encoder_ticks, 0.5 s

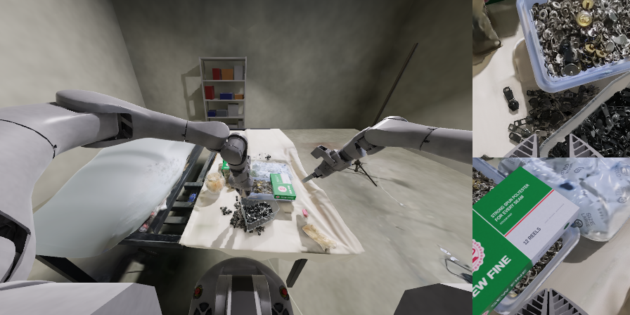R joints 10 -78 -84 -97 62 -54 30, 453 -350 145, 39 29 -87, 59 -81 -1, 0. L joints -29 32 110 -109 -149 23 59, 370 -12 128, 33 -13 -93, -35 -94 1, 23. Base. Camera -119 25 621, 87 0 -50, 0 -100 0
2164,1160,1090,944,2755,1437,2386,0,1723,2411,3304,804,354,2314,2717,23,0,0,2048

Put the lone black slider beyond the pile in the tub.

2164,1160,1090,944,2755,1437,2386,0,1738,2345,3377,978,291,2267,2676,24,0,0,2048
